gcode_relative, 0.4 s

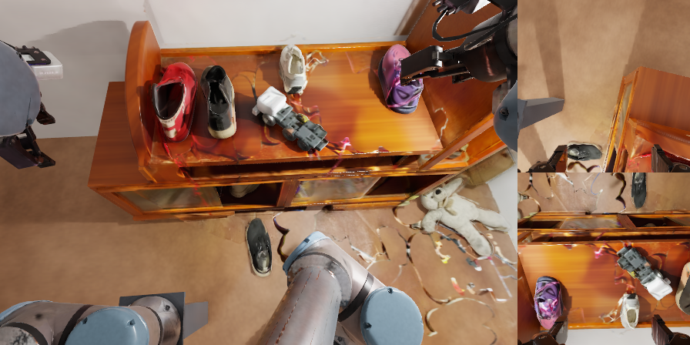R 378 -319 1081, 48 0 -88, 2 100 1, 87. L 340 351 991, -1 4 -100, 98 21 0, 87. Camera 66 -3 1420, 41 -5 -91, -7 -100 2

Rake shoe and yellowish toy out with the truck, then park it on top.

T1 G91 G1 X74.7 Y-8.6 Z-87.0 A5.2 B-5.6 C14.5 S87.4
T2 G91 G1 X-0.3 Y0.1 Z-0.3 A0.0 B0.0 C0.0 S87.6
